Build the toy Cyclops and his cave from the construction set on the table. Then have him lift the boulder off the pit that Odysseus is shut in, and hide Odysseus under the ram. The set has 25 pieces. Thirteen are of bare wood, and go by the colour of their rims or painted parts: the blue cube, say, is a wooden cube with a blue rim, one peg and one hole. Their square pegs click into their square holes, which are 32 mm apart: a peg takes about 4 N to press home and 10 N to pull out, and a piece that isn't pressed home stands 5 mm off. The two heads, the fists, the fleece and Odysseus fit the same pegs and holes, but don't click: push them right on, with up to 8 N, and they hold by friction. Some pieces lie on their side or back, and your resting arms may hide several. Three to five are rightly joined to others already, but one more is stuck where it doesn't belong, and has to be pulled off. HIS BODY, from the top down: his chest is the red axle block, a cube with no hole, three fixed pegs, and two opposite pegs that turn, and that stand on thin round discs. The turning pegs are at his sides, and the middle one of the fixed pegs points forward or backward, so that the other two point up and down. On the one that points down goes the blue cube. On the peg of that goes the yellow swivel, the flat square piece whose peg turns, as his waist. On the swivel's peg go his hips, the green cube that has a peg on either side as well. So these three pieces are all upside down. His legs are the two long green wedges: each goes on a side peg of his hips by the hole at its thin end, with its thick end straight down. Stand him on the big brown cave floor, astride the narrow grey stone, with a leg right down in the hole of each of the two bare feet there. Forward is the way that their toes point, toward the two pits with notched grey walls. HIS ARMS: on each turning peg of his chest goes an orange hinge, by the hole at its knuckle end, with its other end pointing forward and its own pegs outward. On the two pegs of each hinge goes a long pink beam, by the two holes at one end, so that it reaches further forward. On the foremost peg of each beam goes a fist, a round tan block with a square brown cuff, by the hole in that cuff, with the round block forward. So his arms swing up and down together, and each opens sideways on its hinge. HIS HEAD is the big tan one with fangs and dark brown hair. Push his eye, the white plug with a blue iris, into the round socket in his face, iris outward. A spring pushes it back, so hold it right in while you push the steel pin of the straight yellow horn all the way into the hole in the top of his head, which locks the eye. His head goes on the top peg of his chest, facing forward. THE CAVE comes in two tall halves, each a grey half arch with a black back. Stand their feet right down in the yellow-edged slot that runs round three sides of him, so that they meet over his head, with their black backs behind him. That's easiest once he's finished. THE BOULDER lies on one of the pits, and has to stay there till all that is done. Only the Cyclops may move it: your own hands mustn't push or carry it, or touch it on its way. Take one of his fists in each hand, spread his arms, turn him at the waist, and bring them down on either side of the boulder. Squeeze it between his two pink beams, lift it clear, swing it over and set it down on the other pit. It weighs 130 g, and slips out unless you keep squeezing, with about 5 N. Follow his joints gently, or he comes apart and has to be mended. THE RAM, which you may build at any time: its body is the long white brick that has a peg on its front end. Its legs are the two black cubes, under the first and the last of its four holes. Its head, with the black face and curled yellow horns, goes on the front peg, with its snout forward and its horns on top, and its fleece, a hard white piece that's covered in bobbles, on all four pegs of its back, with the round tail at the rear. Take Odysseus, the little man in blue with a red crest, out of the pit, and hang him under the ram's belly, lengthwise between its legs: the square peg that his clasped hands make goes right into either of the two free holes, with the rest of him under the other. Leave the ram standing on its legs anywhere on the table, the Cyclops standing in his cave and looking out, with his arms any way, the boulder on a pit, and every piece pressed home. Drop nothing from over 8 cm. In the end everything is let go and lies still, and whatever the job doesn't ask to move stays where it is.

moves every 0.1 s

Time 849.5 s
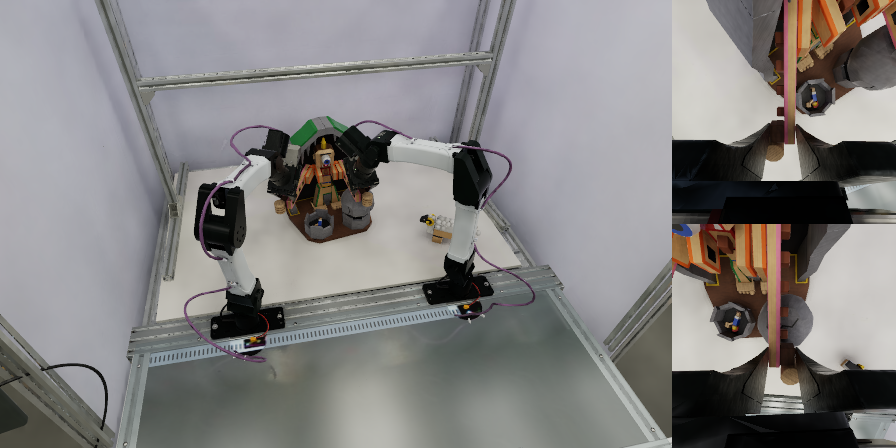C543 R516706507484579559595496531038 L462708504518578560597498474038

R500500499500500500493 L497501500500500500493
R500500499500500500493 L497501500500500500493
R500500499500500500493 L497501500500500500493
L496501500
L497501500
L497501500
L497501500
L497501500
L497501500
L497501500
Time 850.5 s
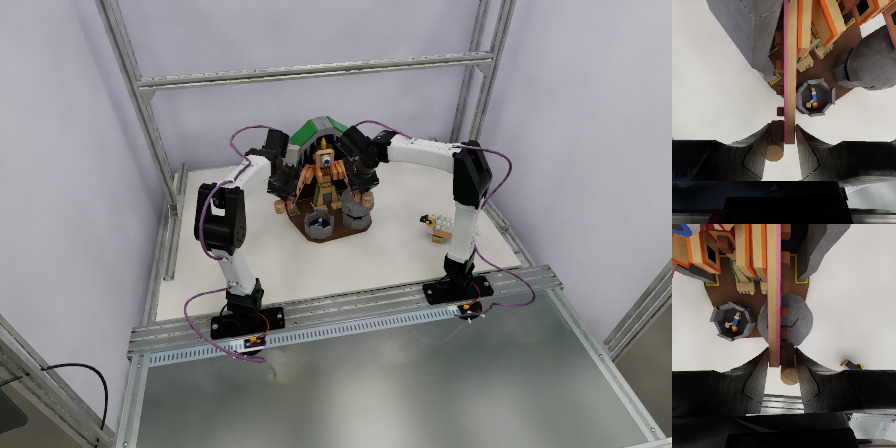C543 R516706507484579559595496531037 L462708504518578560597497474038

L497501500
L498501500
L498501500
L498501500
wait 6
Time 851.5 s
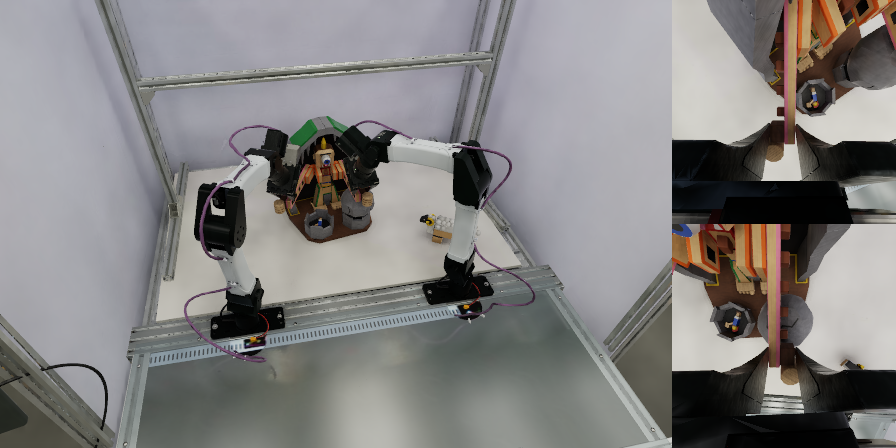C543 R516706507484579559595496531038 L462707504519578560596497473038

R501500500500500500516 L499501499500499501517
R500500500500500500516 L499501499500500500517
R500500500500500500514 L500501499499500500515
L502501498
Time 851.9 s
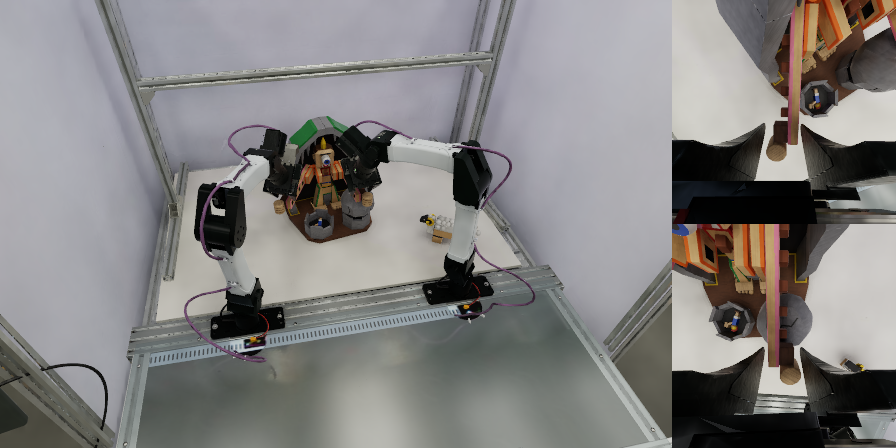C543 R516706507485580559595495531053 L461707505517578561597498475054

L503502497
L504502497
L504502497
L504502497
L504502497
L504502497
L504502497
L504502497
L503502497
L503501497
L502501498
L502502498
L502501498
L502501498
L502501497
L502501497
L502501498
L502501497
L502501497
R500493497 L500492494
R501486494 L498483491
R502480492 L501474487
R503474491 L506466486501500500500
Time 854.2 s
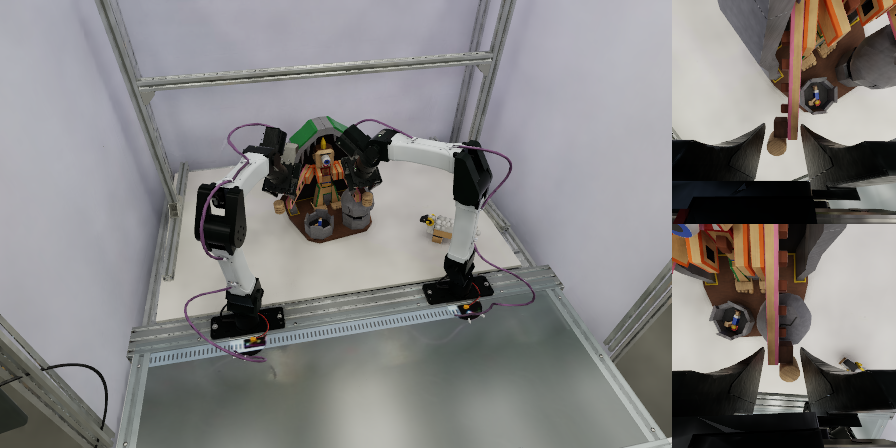C543 R516704507485580559595495531053 L460705503517579559597498475054

R505472489 L518465484502499500471
R507473488 L526468481502497500471
R513477488 L536478481502494500478
R515479489 L538488483503491500500
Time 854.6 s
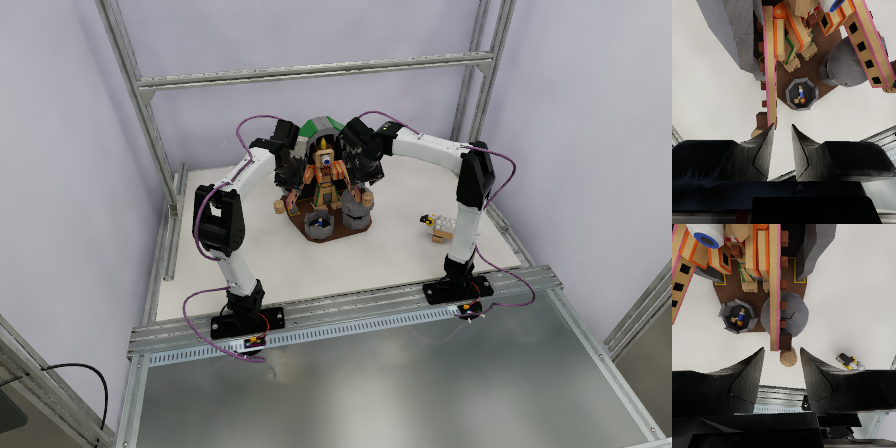C543 R517698505483579559595497532053 L469698500518578560596498473025

R514485492 L524494488503491500500
R515487493 L518506494504490501500
R516488494 L514518500504489501500
R516490495 L513523501504490501500
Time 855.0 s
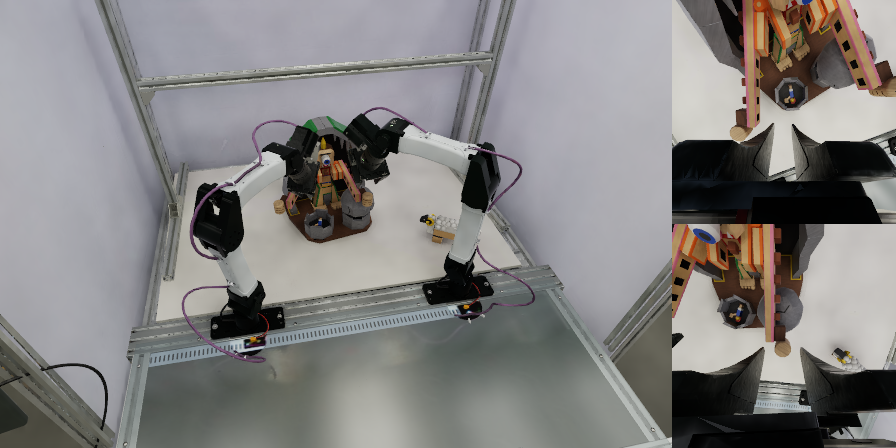C543 R521694502483579559595497532053 L478701496513577562598500479025

R512492496 L517530503505492500500
R508497496 L515533508506492500500
R506501498498501498500 L514533510506492500500
R505502499498501498500 L514535513506493500500
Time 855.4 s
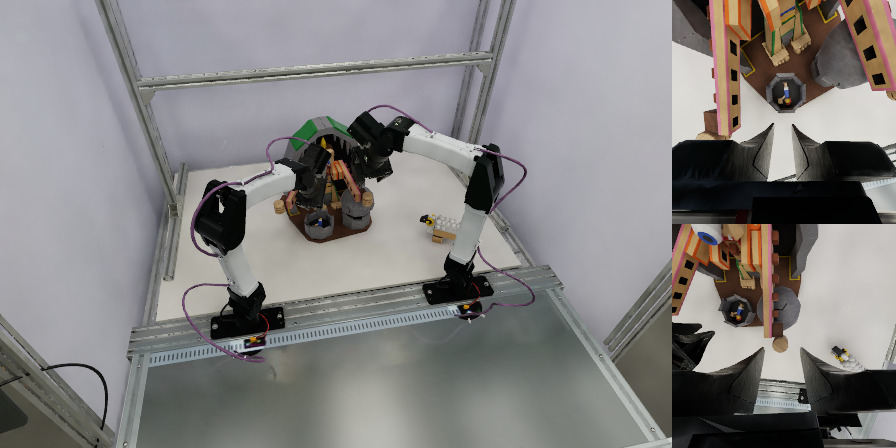C543 R522692501482578559595497532053 L483712495509577563599502483025

R504502499 L512532516507494499500
R504502499 L508523515507494499500
R504502499 L505519517506495499500
R504502499 L504513518506496499500
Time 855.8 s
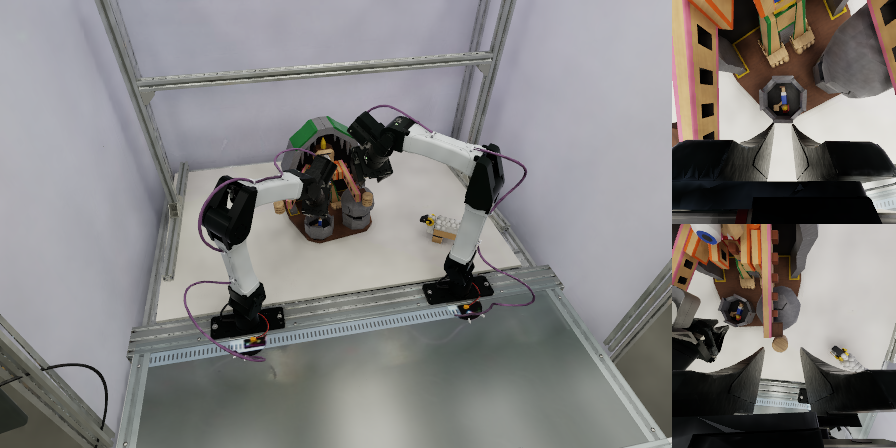C543 R522692501482578559595497532053 L484721498507576565599503486025

R504502499 L503513518505497499500
R504502499 L500512513503497500500
R503501499 L499510511503498500500
R502501500 L497508511503498500500
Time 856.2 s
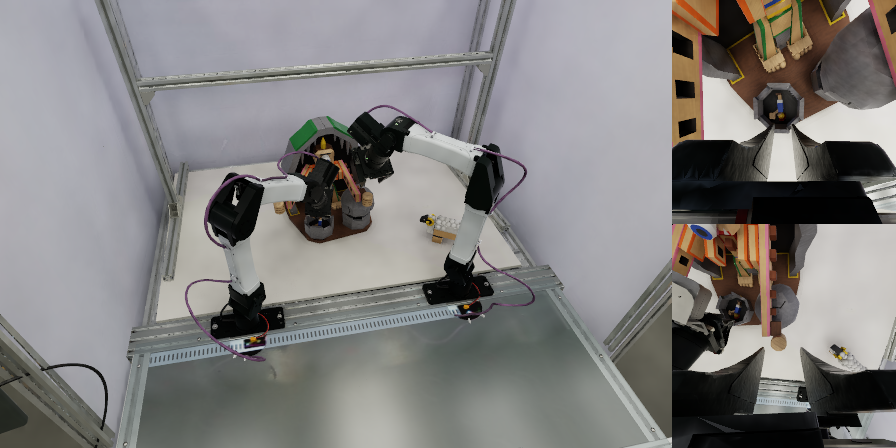C543 R523692501483579559595496532053 L487725501507574567599502487025

L495508511502498500500
L494509510
L494510510
L496510508
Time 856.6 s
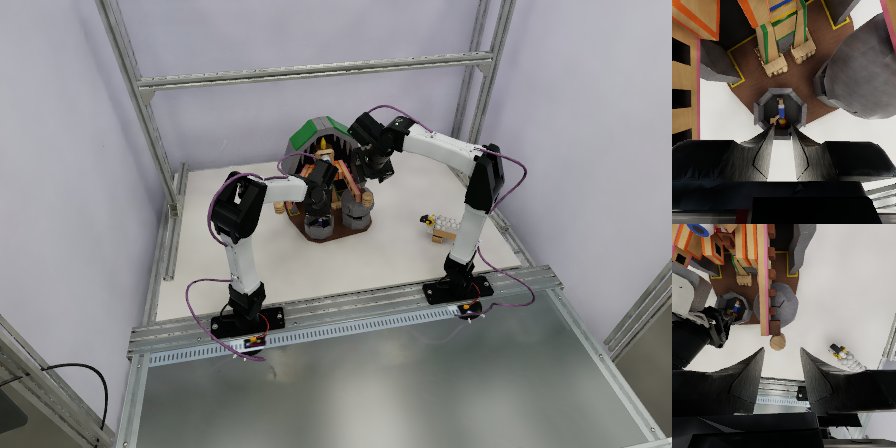C543 R523693501484580558595496532053 L486727504507574567599502488025

L497509507
L497507505
L497504504
L496503503
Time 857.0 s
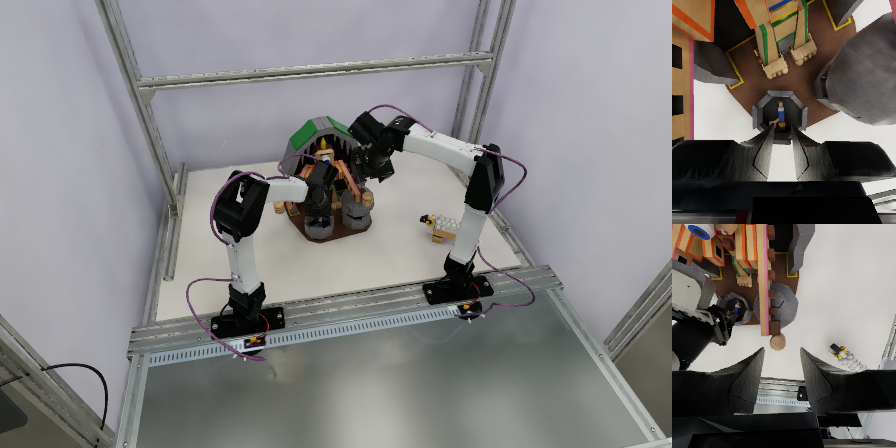C543 R523692501484579559595497531053 L486728505506573568599501489025

L496503502
L496503502
L496503501
L496503501
L496503501
L496503501
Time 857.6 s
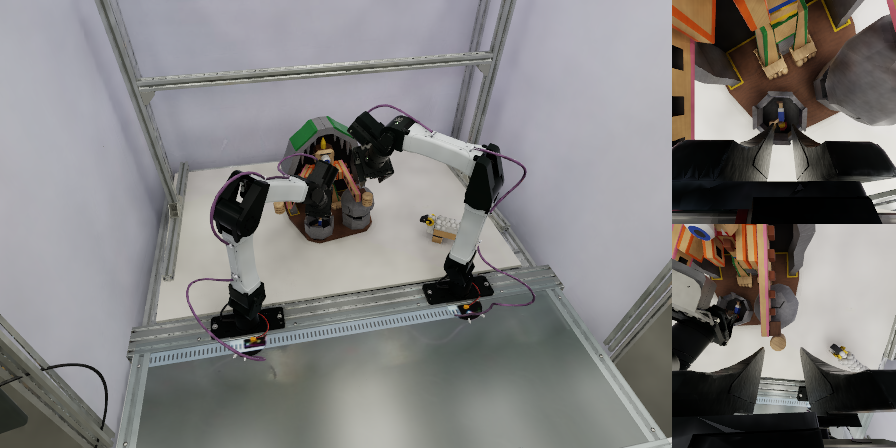C543 R523692501484579559595496531053 L486728505507573568599501489025

L496503501
L496503501
L497502501
hold
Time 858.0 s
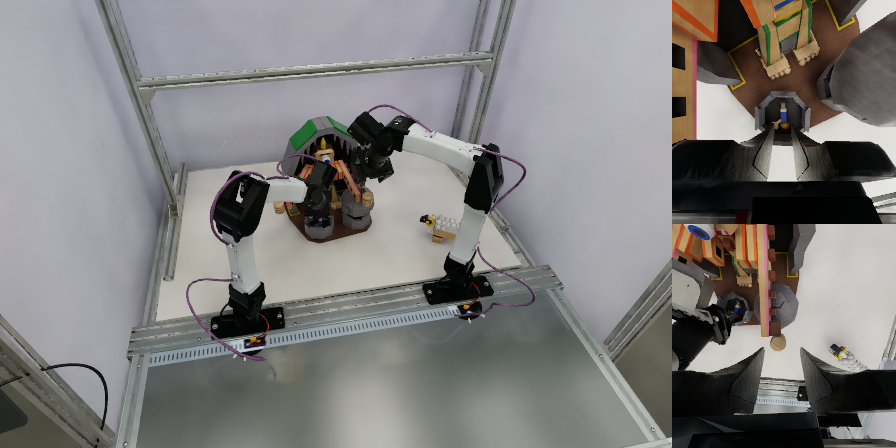C543 R523692501484580558595496531053 L485729505506573568599502489025

hold
hold
hold
L500506503
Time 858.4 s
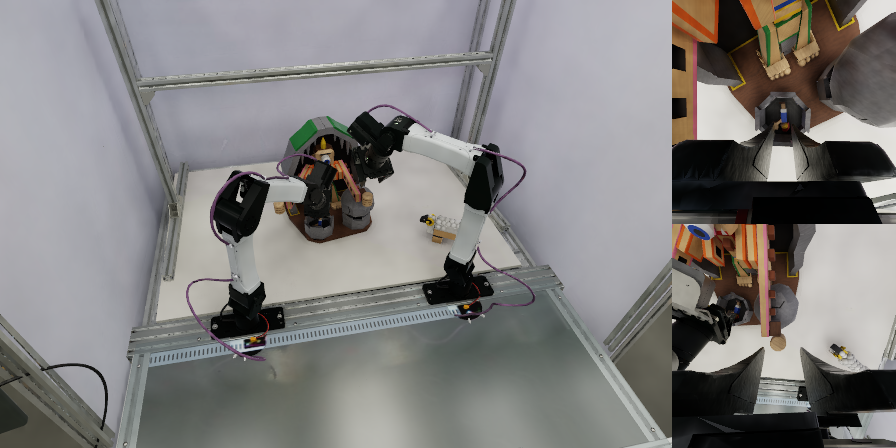C543 R523692501484580558595496531053 L485729506506573568599502489025

L499510507
L499515509
L499515509
L501510507
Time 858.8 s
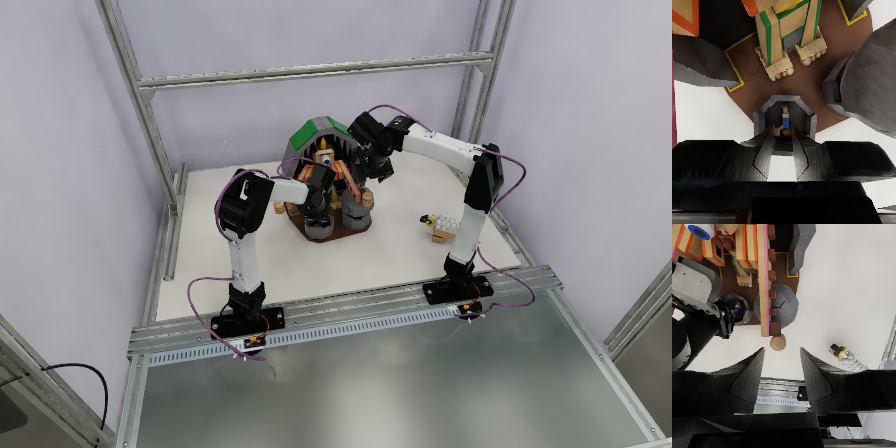C543 R523692501484580558595496531053 L484733507505574567599503489025

L503506506
L503504506
L502504506
L501506506
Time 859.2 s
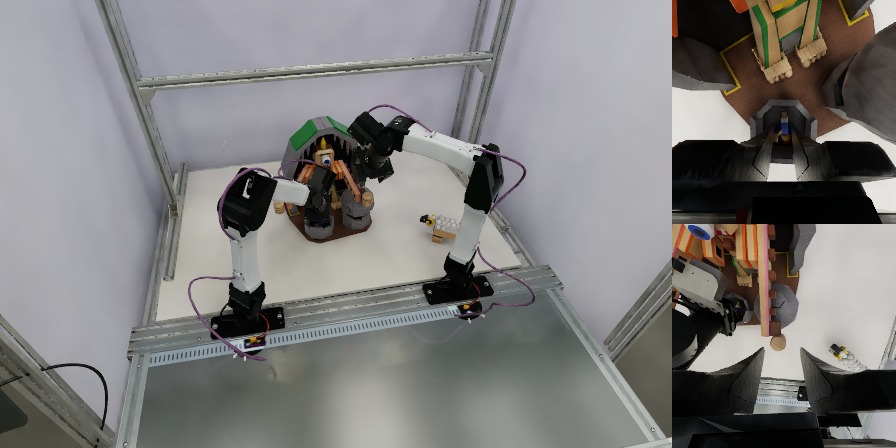C543 R523692501484580558595496531053 L485736509506574567599503489025

L501507505
L501505504
L501504503
L501501503
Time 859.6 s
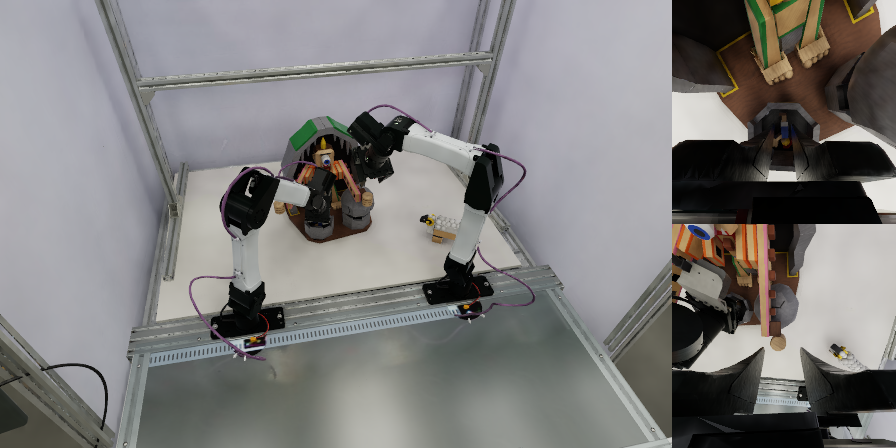C543 R523692501484580558595496531053 L485738510506574567599503489025

L501499502
hold
hold
hold
L500499501501499500476
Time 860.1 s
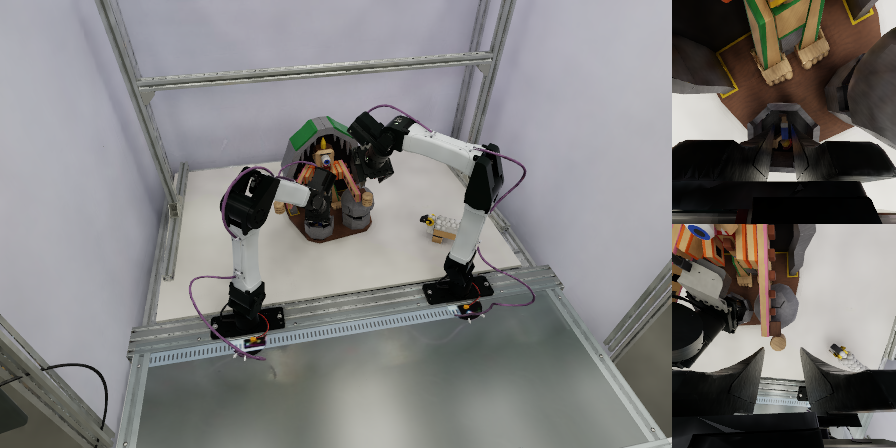C543 R523692501484580558595496531053 L485738510506574567599503489021

L500499501501499500476
L500499501501499500485
L500499500500499500490
L500500500500499500490
L500499500500499500490
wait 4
L501496500
L502493499500500500490
L503489499
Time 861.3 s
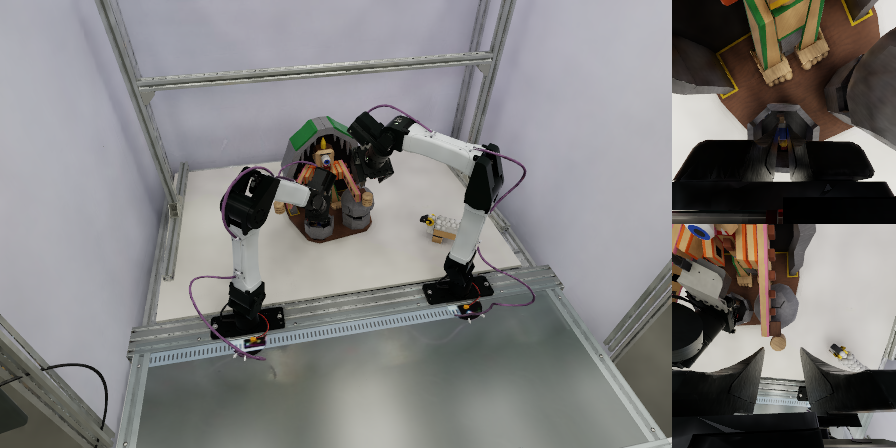C543 R523692501484580558595496531053 L485738510506573568599502489011

L503484499
L503479499
L504474500
L504470501
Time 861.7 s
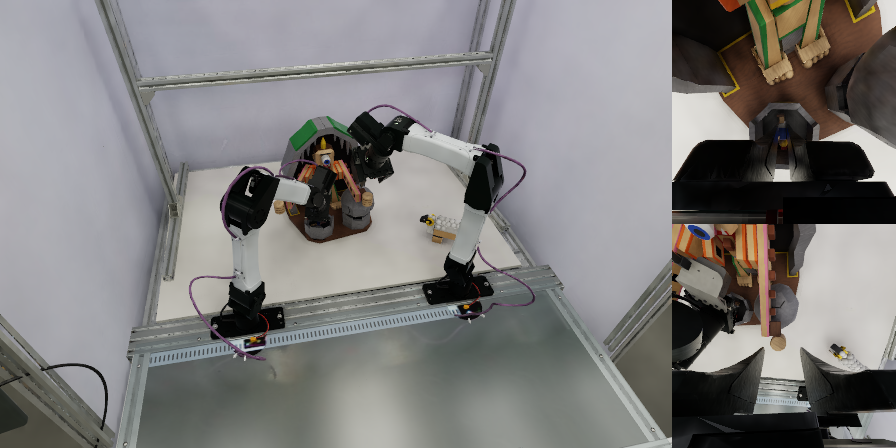C543 R523692501484580558595496531053 L485737510505575566599504489011

L504467500
L503464500503500498490
L503464498503500498490
L502465493
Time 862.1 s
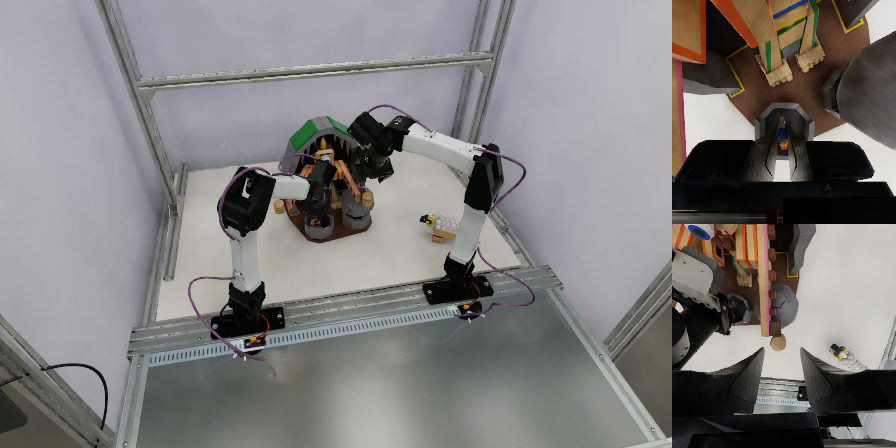C543 R523692501484580558595496531053 L485731510505575566599503489011

L502467489
L502473490
L504478493
L504483497
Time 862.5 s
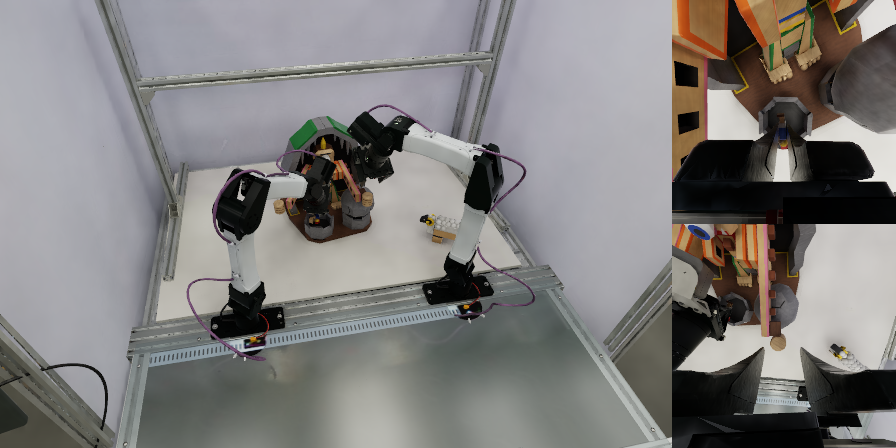C543 R523692501484580558595496531053 L484728508505575566599503488011

L504485498
L504484499
L505484500503499498490
L505484500503499498490
L505483500503500498490
L505484500503500498490
L505484500503500498490
L505484500503500498490
L505483500503500498490
L505484500503500498490
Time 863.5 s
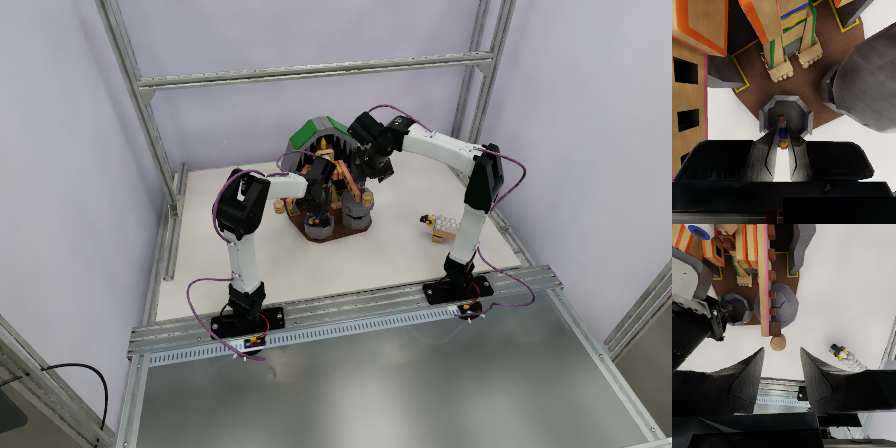C543 R523692501484580558595496531053 L484728507505575566599504489011

L505484500503500498490
L504486501
L504487501
L504487501
L504487501
L504487501
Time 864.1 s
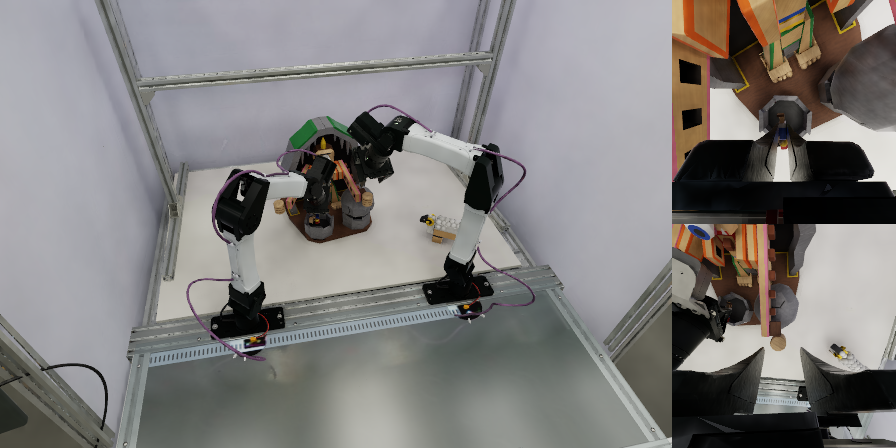C543 R523692501484580558595496531053 L484727507505575566599503488011

L504488501
L502492500
L500497500
L499502499
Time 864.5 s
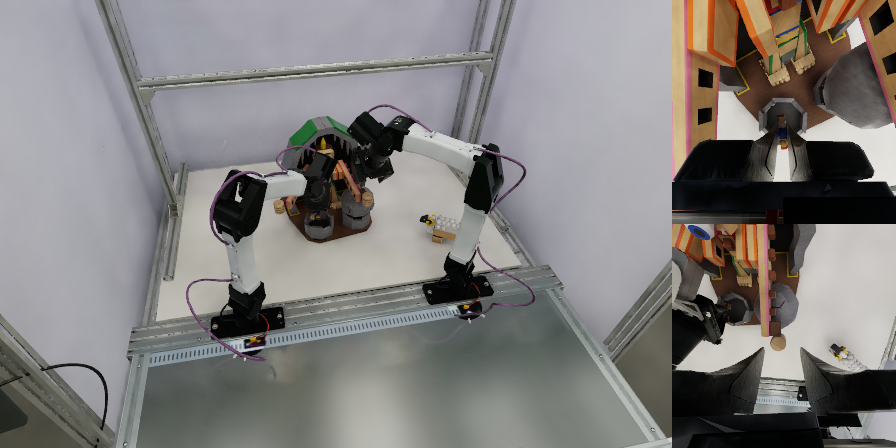C543 R523692501484580558595496531053 L485723508506573568599502489011

L499503499
L499503499
L499503499
L500503499
L499503499
L500503500
L499503500
L499503500
R512504499499496498512 L499495492
R524507498497492497512 L499487485
